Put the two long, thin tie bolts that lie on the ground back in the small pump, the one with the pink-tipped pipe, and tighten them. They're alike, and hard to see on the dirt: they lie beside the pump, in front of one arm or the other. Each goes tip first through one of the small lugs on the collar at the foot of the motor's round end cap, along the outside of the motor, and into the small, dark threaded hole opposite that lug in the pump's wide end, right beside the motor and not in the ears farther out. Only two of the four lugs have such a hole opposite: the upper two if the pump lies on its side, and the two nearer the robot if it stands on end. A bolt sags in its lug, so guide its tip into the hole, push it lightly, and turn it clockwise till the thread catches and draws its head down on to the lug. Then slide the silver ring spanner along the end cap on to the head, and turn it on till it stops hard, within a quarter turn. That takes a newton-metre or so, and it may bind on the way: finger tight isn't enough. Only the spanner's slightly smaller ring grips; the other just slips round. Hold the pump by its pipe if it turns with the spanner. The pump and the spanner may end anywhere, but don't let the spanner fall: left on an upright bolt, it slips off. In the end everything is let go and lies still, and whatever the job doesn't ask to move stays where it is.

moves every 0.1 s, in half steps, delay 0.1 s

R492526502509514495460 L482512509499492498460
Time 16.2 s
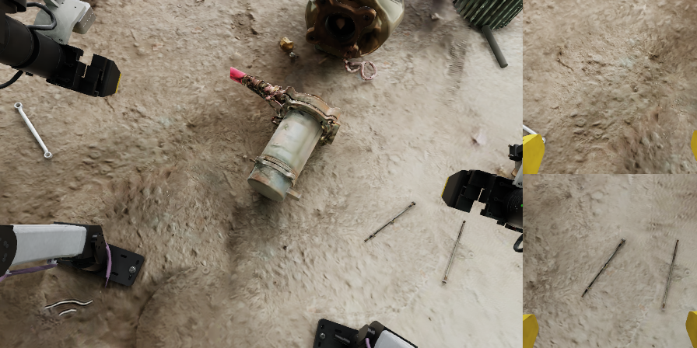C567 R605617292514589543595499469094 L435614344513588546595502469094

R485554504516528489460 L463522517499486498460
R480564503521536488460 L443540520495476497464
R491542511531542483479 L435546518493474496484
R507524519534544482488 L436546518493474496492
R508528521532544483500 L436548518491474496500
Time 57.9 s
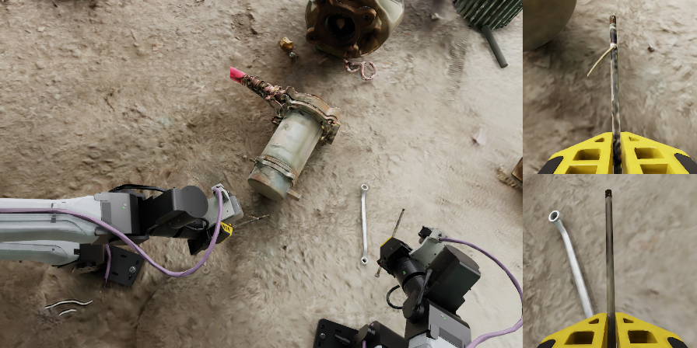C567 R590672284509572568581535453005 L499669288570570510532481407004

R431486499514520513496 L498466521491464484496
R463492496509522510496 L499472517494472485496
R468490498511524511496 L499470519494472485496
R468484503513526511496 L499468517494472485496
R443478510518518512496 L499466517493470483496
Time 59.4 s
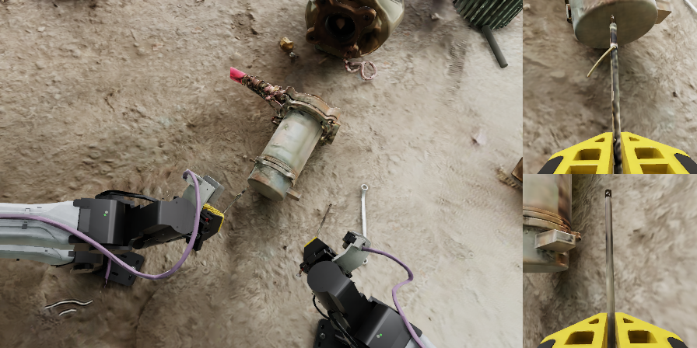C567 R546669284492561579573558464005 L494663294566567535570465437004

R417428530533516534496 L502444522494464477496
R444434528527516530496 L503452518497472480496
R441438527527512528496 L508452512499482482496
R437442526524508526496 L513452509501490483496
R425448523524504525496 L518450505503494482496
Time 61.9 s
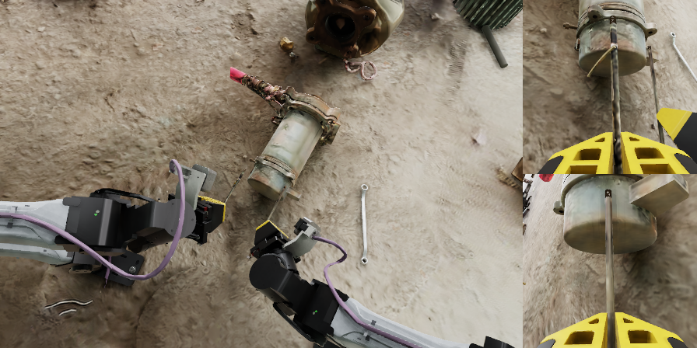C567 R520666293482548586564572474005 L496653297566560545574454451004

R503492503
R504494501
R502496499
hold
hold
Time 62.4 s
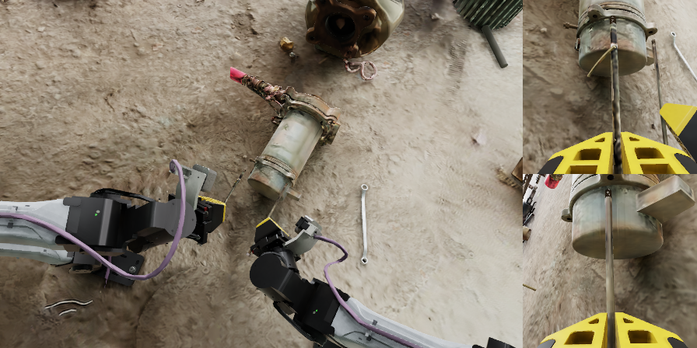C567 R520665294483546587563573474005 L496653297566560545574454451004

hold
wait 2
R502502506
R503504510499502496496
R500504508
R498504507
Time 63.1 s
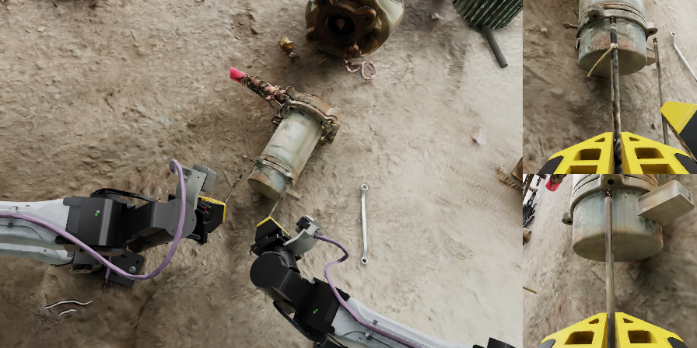C567 R520664294483546587563573474005 L496653297566560545574454451004

R501508504
R502510501
R502510501
R502510501
R502508501
R501504502
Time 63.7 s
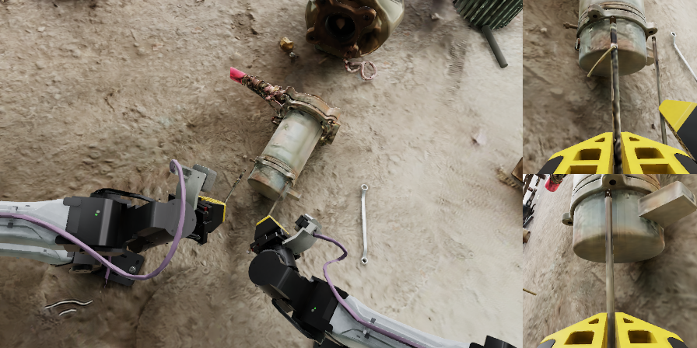C567 R520664295484546587564572473005 L496653297566560545574454451004

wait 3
R499500504
R500502508
R500502508
R497500503
R494500500
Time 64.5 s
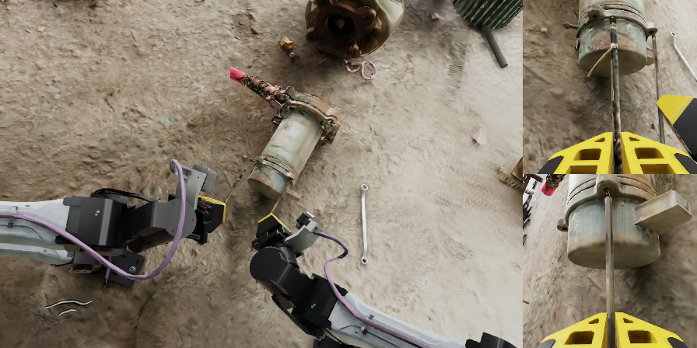C567 R522665296486546588565571473005 L496653297566560545574454451004

R493500498
R493500498
R493502498
R495500497
hold
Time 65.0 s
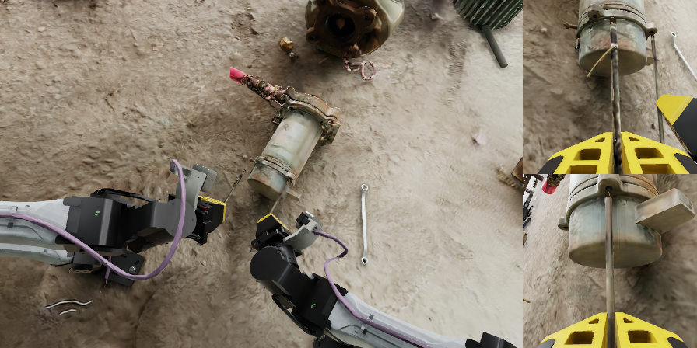C567 R521665296485546587564572473005 L496653297566560545574454451004

hold
hold
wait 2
R503500503
R505500509
R505500509
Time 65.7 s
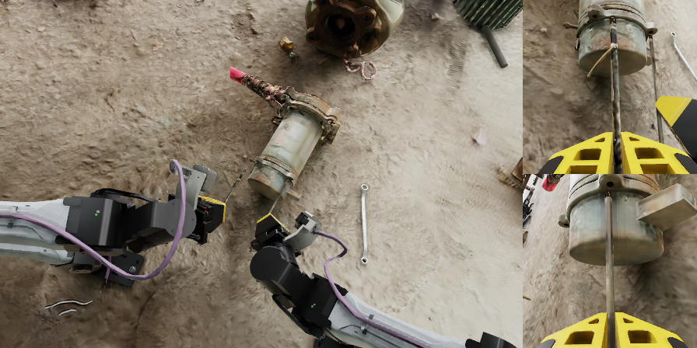C567 R521665296484547587564572473005 L496653297566560545574454451004

R504500505
hold
hold
hold
R504502505
R507500510
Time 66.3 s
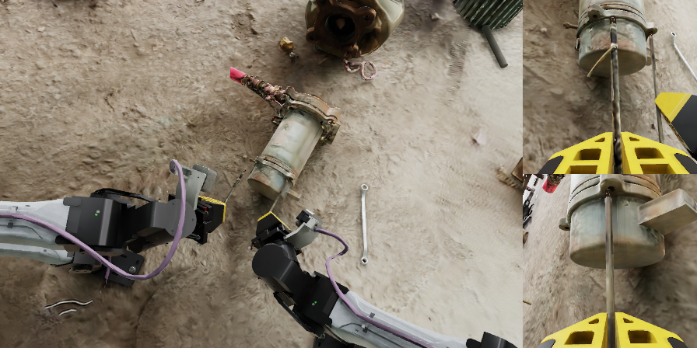C567 R521665297484546587564572473005 L496653297566560545574454451004

R507502509
R504502505
R505502505
R505502505
R505502505
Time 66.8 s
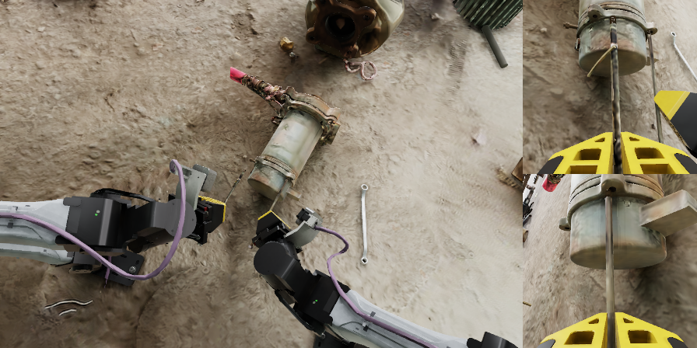C567 R521665298483547587564572474005 L496653297566560545574454451004

R505500505
R505500505
R505500505
R505500505
R505500503
R505500503
R505500503
R505500503
R505502496502506499496
R506504490502508499496
R506504484501508498496
R504504478499508498496
R508506475499508496496
R505508472498504494496
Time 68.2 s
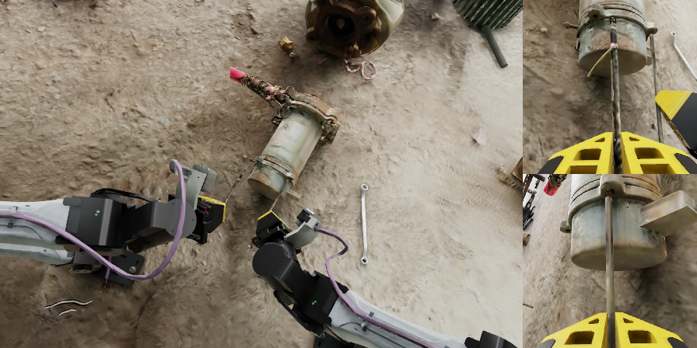C567 R521665298485546588563573473005 L496653297566560545575454451004

R503508474496502495496
R498504478497498497496
R497498480498496499496
R495496483
R495498483
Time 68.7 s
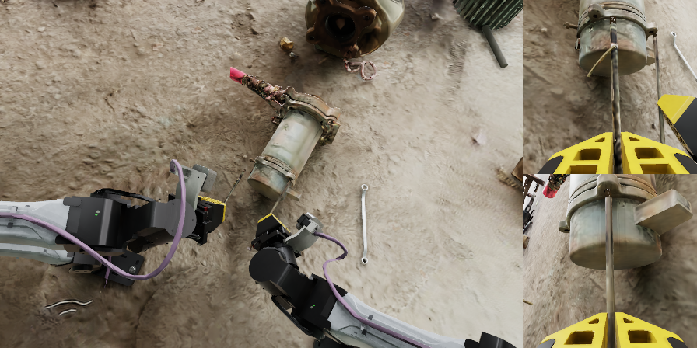C567 R521664296486545588563573472005 L496653297566560545575454451004

R495504483497496497496
R495506483497496497496
R497506482496496495496
R497506482496496495496
R500504485
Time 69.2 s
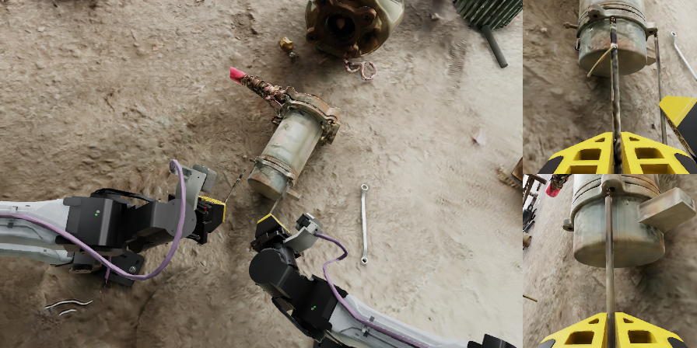C567 R521664295485545588563573473005 L496653297566560545575454451004

R502502493
R503502497
hold
hold
hold
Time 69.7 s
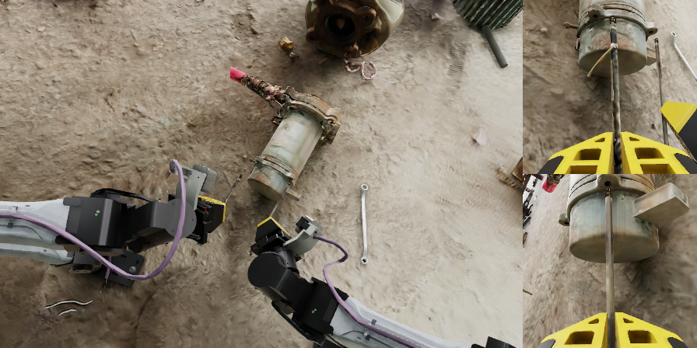C567 R521665294485547587564571473005 L496653297566560545575454451004

hold
R500500506
R503500510
R501500510
R498500507
R497500505
R497500505
R497500505
R497500505
R497502503
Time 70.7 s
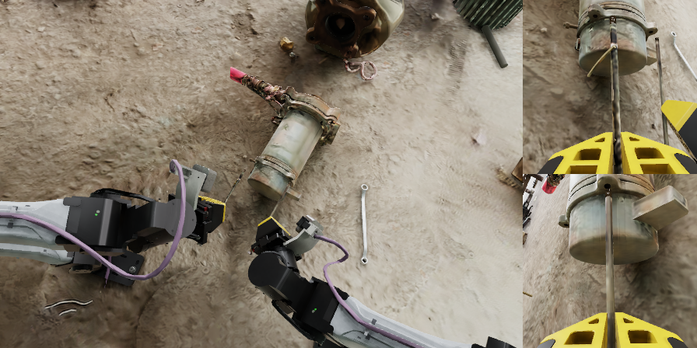C567 R521664295486546588564572473005 L496653297566560545575454451004

R496504501
R496504501
R498506499
R499508498
R499506498
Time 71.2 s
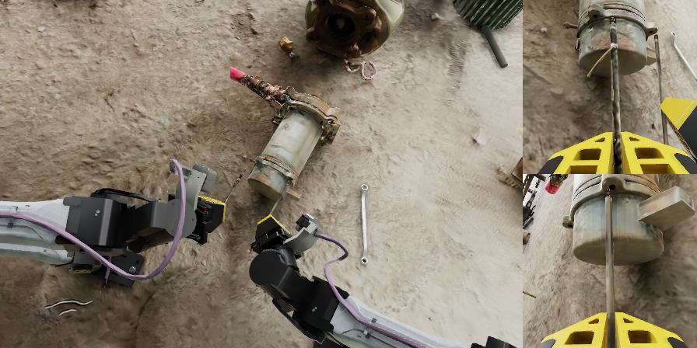C567 R521664295485546588564572473005 L496653297566560545575454451004

R499504498
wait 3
R503502503
R505504509
R503504510
R502500508
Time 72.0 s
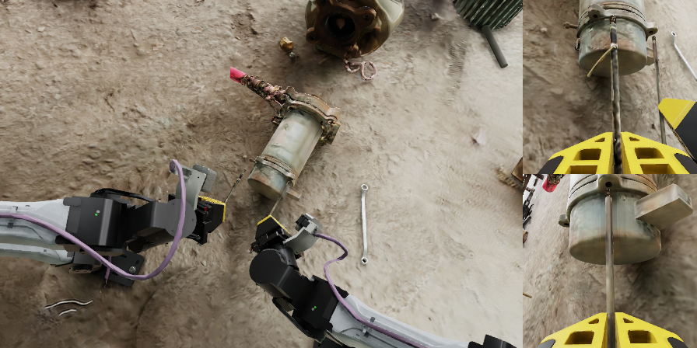C567 R521665296485546587564572473005 L496653297566560545575454451004

R499498502
R499496502
R499496502
R499496502
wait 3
R500496506
R501498510
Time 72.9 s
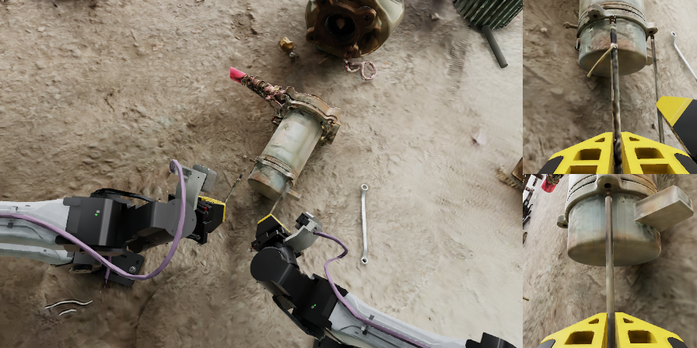C567 R521665296485547587565571473005 L496653297566560545575454451004

R499498511
R498498507
R494496502
R494496502
R496496501
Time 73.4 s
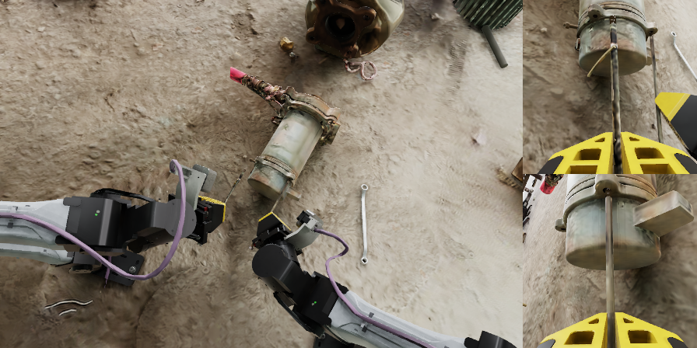C567 R522665297485547587565571473005 L496653297566560545575454451004

R496496501
R496496501
R496496501
R496496501
R496496501
R496496501
R496496501
R498496501
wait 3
R504500505
R505500509
R504498507
R502498506
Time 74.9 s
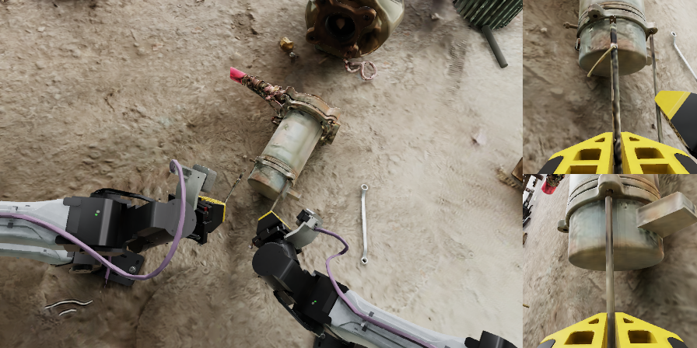C567 R522665298485547587564572473005 L496653297566560545575454451004

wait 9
R500496506501496502496
R499496511501494502496
R503494526502492501496
R503492534502490501496
R510492543502490501496
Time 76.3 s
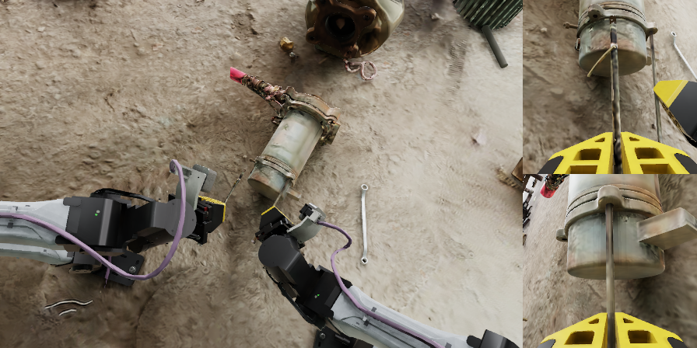C567 R524665301485547587565571473004 L496653297566560545575454451004

R513490546501490502496
R505492532501490502496
R503494526501492502496
R502496520500494500496
R504496522
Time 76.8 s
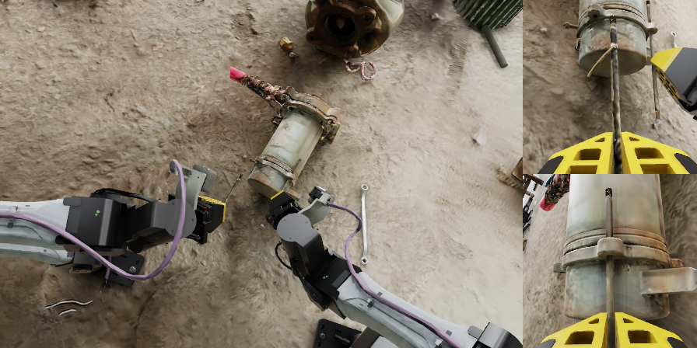C567 R528664310484546587565571474004 L496653297566560545575454451004

R503496520
R502496514501498502496
R501498512
R501498510
R503498512
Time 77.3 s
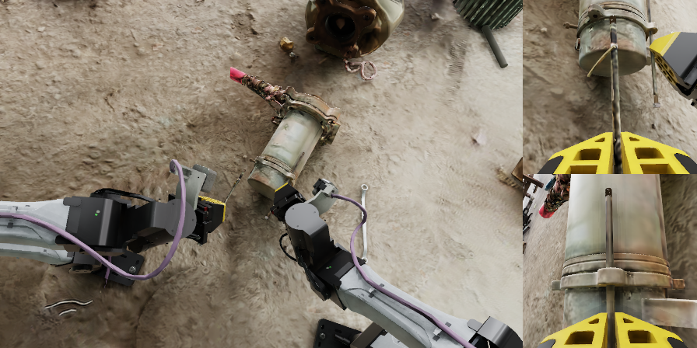C567 R531663314484546587565571474004 L496653297566560545575454451004

R503498512499500502496
R502500508
hold
R495502497
R495502497
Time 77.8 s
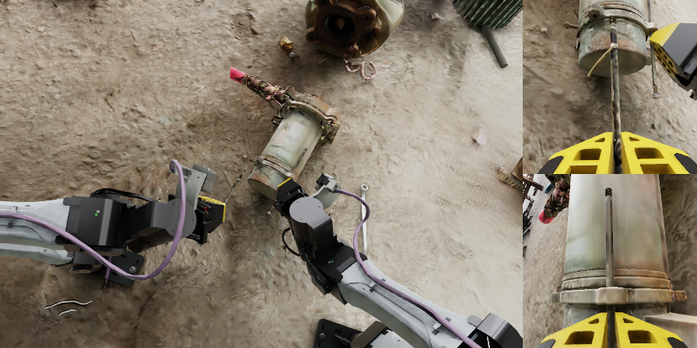C567 R532663316485546587564572474005 L496653297566560545575454451004

R497502497
R497502497
R497502497
R497502497
hold
hold
R499502498500500500518
R499502498500500500518
R499502498500500500514
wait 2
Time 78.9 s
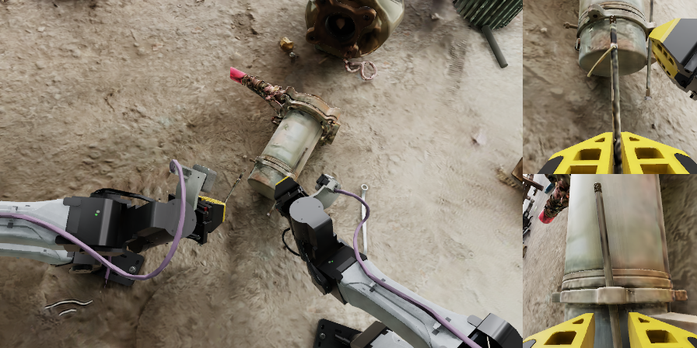C567 R532663316484546587564572474021 L496653297566560545575454451004

hold
R508502492497500497500
R514502484492498494500
R523500485489496489500
R530496489484496482500
R534494509481496476500
R537490527480498472500
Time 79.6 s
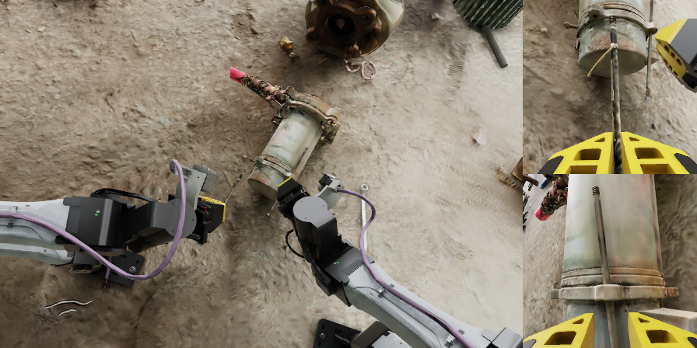C567 R534661315485550585567569472021 L496653297566560545575454451004

R529498521483496478500
R524508518484496480500
R520518513483498482500
R519512517485500483500
R518502520490500486500
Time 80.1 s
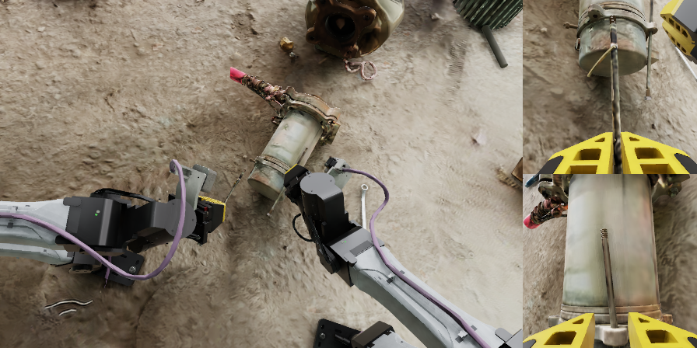C567 R538658321490556582572561468021 L496653297566560545575454451004

R516502514490500488500
R516506512490500488500
R513508511491500490500
R514506513491500490500
R516506512492500492500
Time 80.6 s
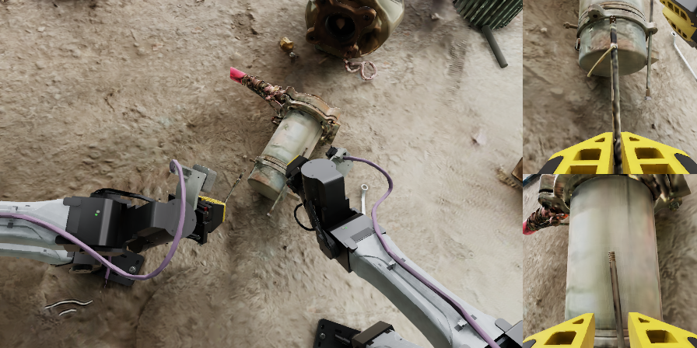C567 R539656325492558581574558466021 L496653297566560545575454451004

R513506509493500491500
R511508503494500493500
R508510500494500493500
R510510499494500493500
R508508500496500495500
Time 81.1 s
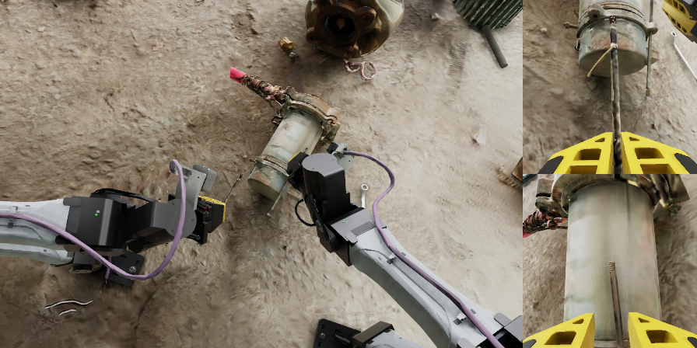C567 R539656327493559580575556465021 L496653297566560545575454451004

R508506500496500495500
R508506500
R506504498
R504502499
hold
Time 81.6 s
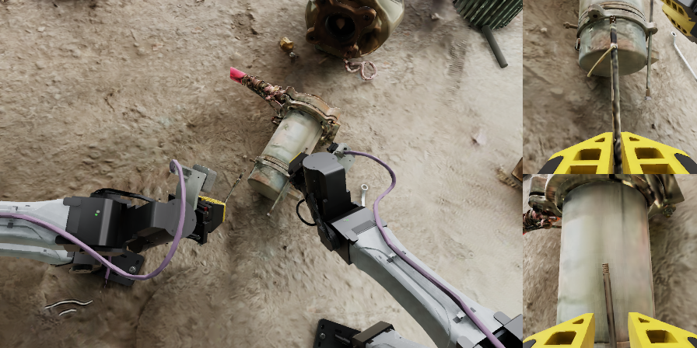C567 R540657326494561579576554464021 L496653297566560545575454451004

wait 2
R501492510511504495500
R503484520522508490500
R498490521529510484500
R495498518529510479500
R493512504520508484500
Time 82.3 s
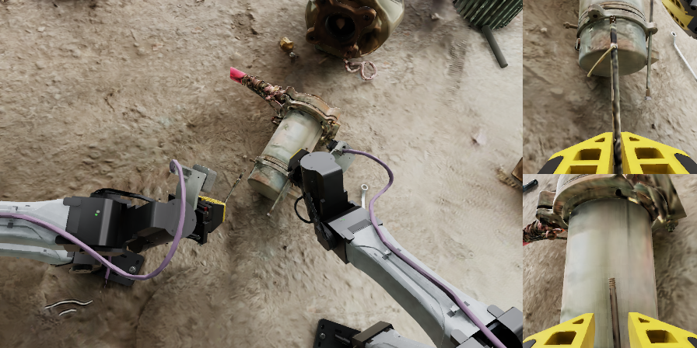C567 R540656329499555584578553466021 L496653297566560545575454451004

R498514499513506488500
R503510497509504493500
R500512494505502495500
R497518490
R497522488
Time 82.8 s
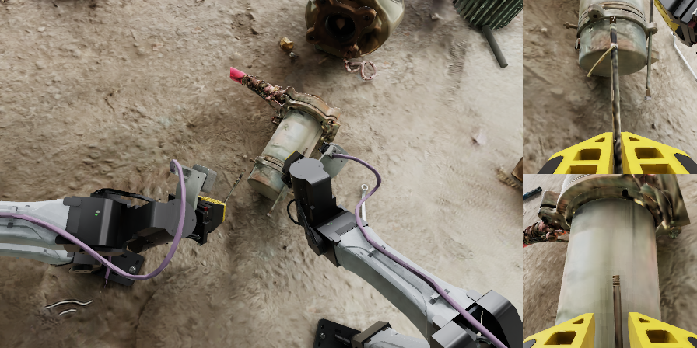C567 R539658330503550586581550468021 L496653297566560545575454451004

R499518488
R502514491
R502508493
R502508493
R502508493
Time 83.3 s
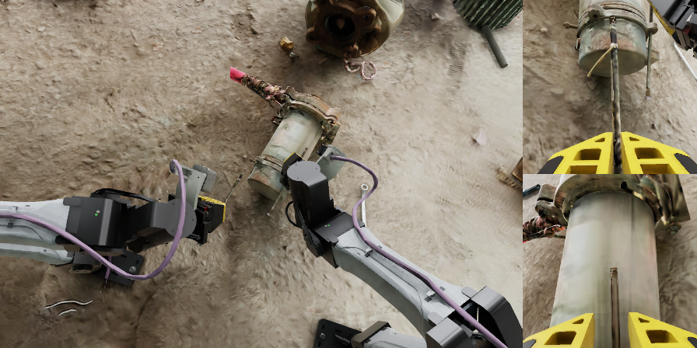C567 R539659329503551586581549468021 L496653297566560545575454451004

R502510491
R500508494
R499504496
hold
hold
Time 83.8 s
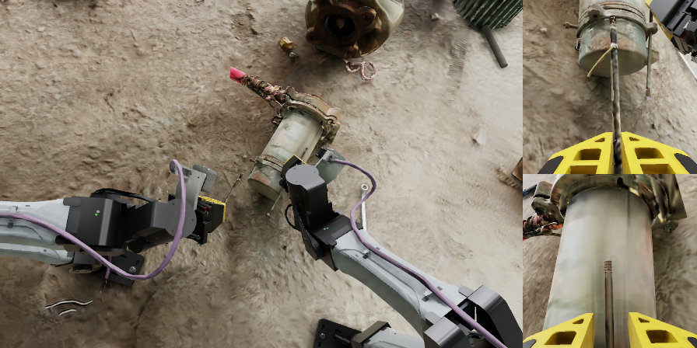C567 R539660328504550586581548468021 L496653297566560545575454451004

hold
hold
R499502498498500501484
R500502500498500501484
R500502500498500501493
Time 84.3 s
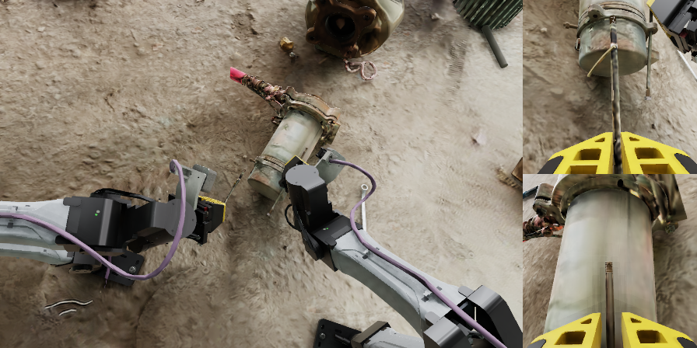C567 R539660328504549587581549468009 L496653297566560545575454451004

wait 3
R499500502499498504506
R495498505500496508500
R508502508495500505500
R517508510492506500500
R525508516484508494500
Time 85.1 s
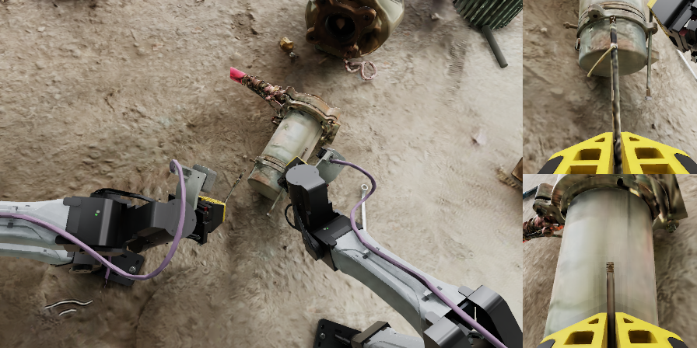C567 R539660329504550587580550468005 L496653297566560545575454451004

R531510522478510488500
R535510530475508484500
R538508533472506483500
R535504536474502482500
R530502533477500484500
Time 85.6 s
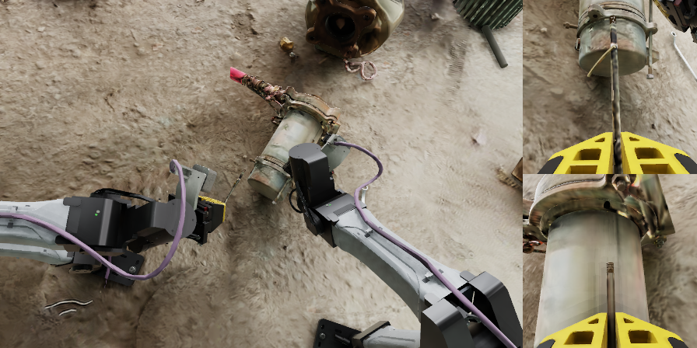C567 R543660334511557582580543459005 L496653297566560545575454451004

R521502521482496486500
R514502519485494490500
R509500518488494493500
R510498522490494494500
R509496516493494496500
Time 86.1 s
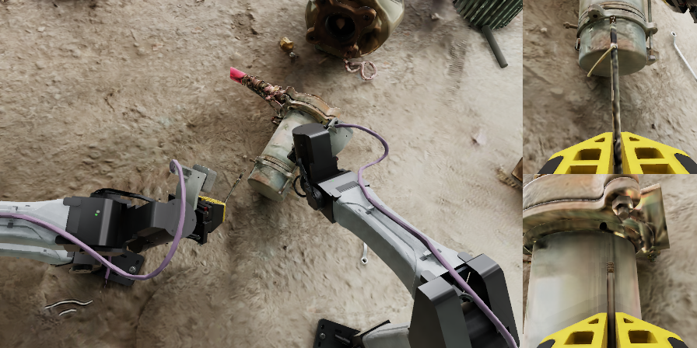C567 R547660341515564575582534455005 L496653297566560545575454451004

R508494514496494499500
R509492516
R510490520
R510490522
R509490516
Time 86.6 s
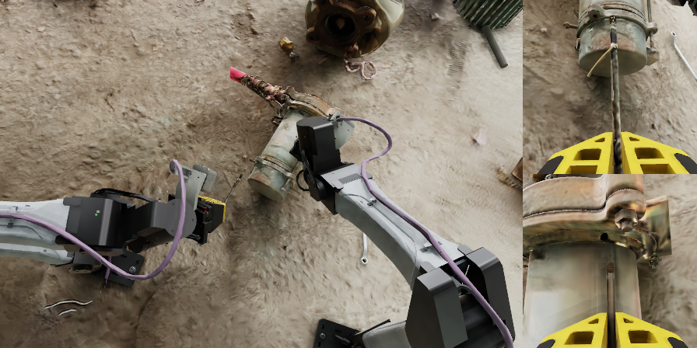C567 R548660343514566574583533455005 L496653297566560545575454451004

R505490511
R502490508
R502490508
R502490508
R504490507
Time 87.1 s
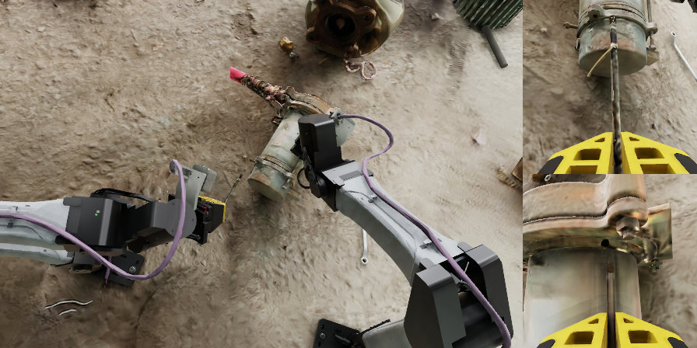C567 R548660344514566573583532455005 L496653297566560545575454451004

R504490507
R504490507
R505490505
R503492503
R502496501
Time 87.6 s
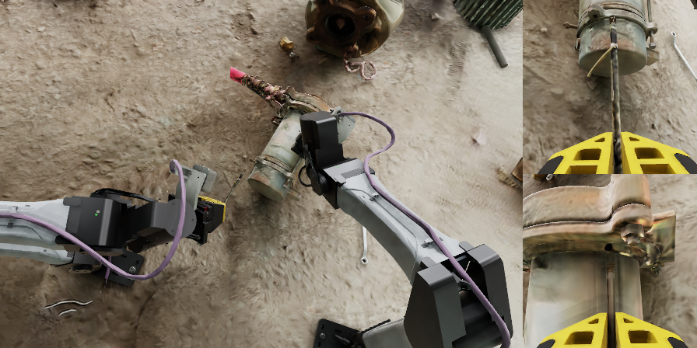C567 R548659345513567573584532456005 L496653297566560545575454451004

R502496501
R502496501
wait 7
R501498502
R501498504
R502498506
R505498509
R505498511
R506498513
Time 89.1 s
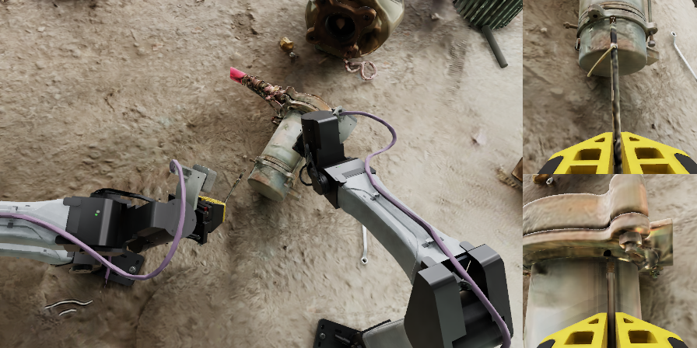C567 R549659345514566574584532456005 L496653297566560545575454451004

R501502512
R499506511
R499504513
R502504514
R504504515497498503500
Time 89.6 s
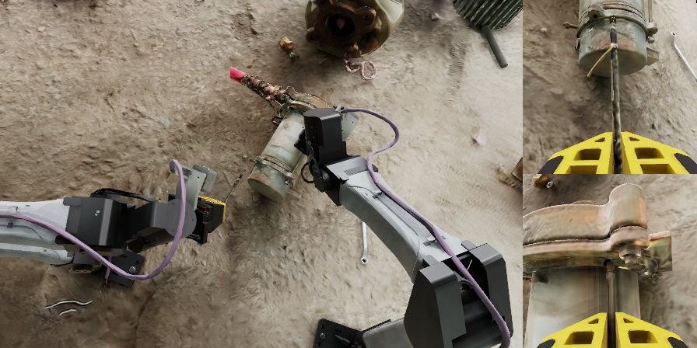C567 R550658346514566574584532456005 L496653297566560545575454451004

R505502517
R507502519
R508500521
R510498520
R512496521
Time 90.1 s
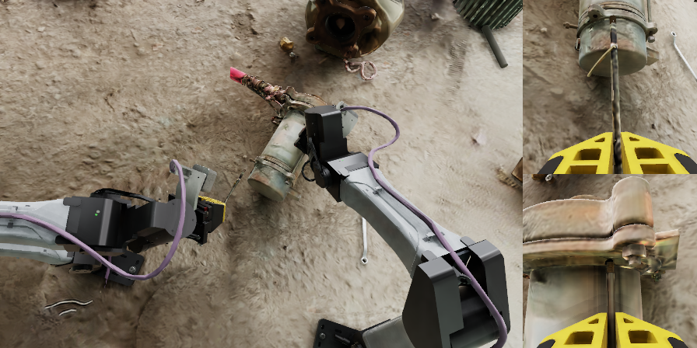C567 R550659347512568572584532457005 L496653297566560545575454451004

R512494520
R512494520
R503484524512500513500
R492476531520496526500
R491476527527494536500
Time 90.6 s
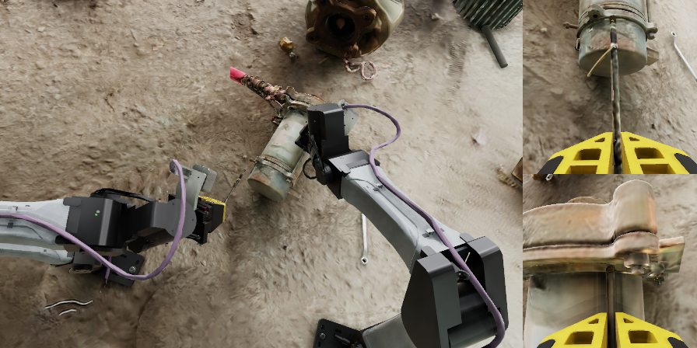C567 R550659348510568572584533457005 L496653297566560545575454451004

R491474526533492545500
R491472526539492551500
R491470526539492551500
R492466525539492551500
R492464525539492551500
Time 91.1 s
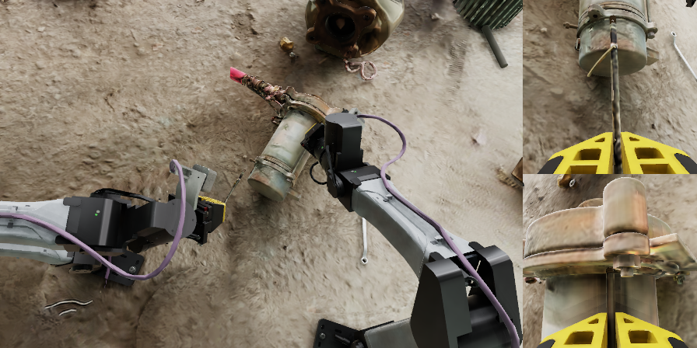C567 R550659349493560580575555465005 L496653297566560545575454451004

R494462522542492553500
R493460521542492553500
R493458519542492553500
R495456518541492551500
R496456516543492550500
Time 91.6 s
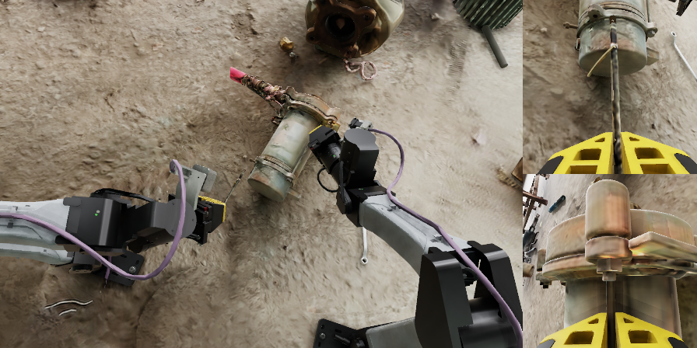C567 R550659349476543587558578477005 L496653297566560545575454451004

R496454514543492550500
R497452511543492550500
R498452509543492550500
R500450506543492550500
R499450504543494550500
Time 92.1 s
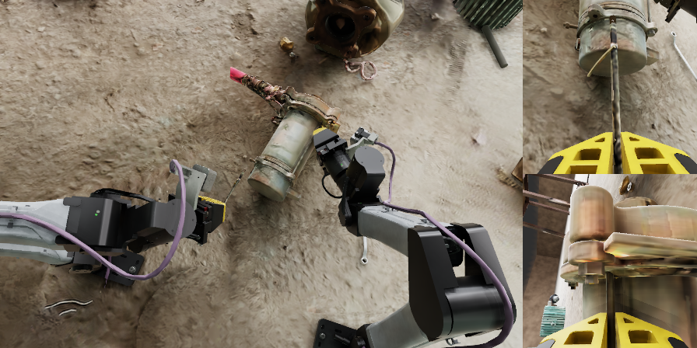C567 R551659349465521591535593492005 L496653297566560545575454451004

R499460504533496536500
R499468504524498525500
R499474504514498515500
R499482504511500509500
R499488504508500506500
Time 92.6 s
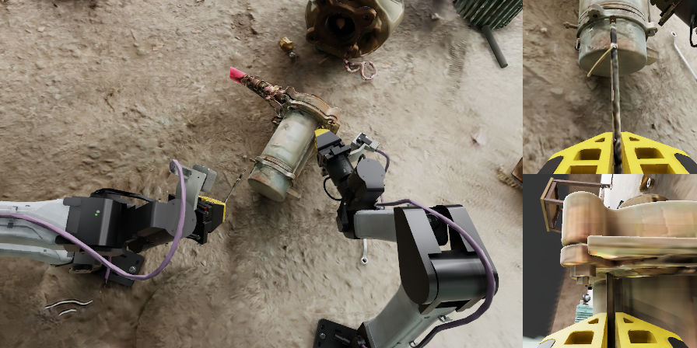C567 R551659349461508592520598500005 L496653297566560545575454451004

R499494504506500507500
R499498504505500505500
R499498504505500505500
R499498504504500505500
R499498504504500505500
